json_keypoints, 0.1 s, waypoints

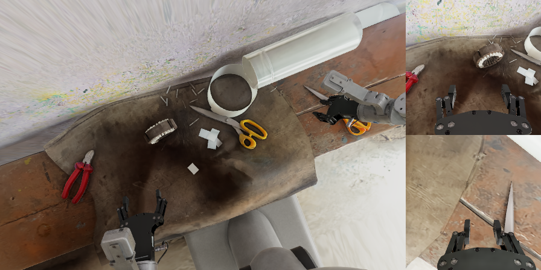R 323 -324 58, 30 22 -93, 61 -79 1, 35. L 264 224 205, 82 -12 -57, -13 -99 2, 69. Camera 318 56 767, 7 -3 -100, -34 -94 0
{"right": {"points": [286.8, -350.6, 169.6, 306.1, -302.0, 58.1, 339.9, -345.6, 58.6]}, "left": {"points": [166.4, 238.6, 272.7, 258.3, 179.8, 205.6, 270.2, 268.4, 203.9]}}

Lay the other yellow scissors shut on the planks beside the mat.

{"right": {"points": [295.4, -282.4, 183.1, 311.1, -235.0, 70.6, 345.4, -278.7, 70.6]}}
